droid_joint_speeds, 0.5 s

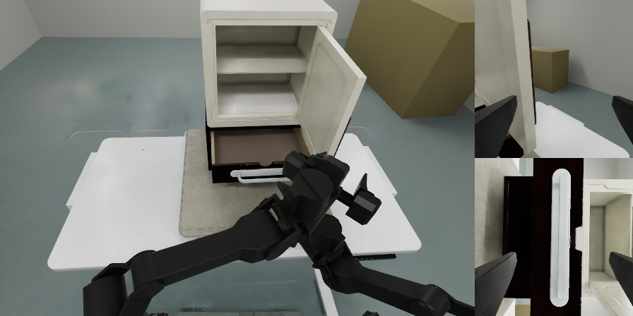R joints 35 71 21 48 9 -90, 326 -57 198, 90 44 -3, 2 2 100, 84. L joints -66 86 78 8 -24 0, 261 -158 390, 75 -66 0, -66 -75 -1, 86. Camera -101 74 778, 70 -2 -71, 0 -100 3

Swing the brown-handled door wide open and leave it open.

[0.00, 0.00, 0.00, 0.00, 0.00, 0.00, 0.00, -0.03, -0.05, -0.05, 0.02, -0.01, -0.01, 0.00]
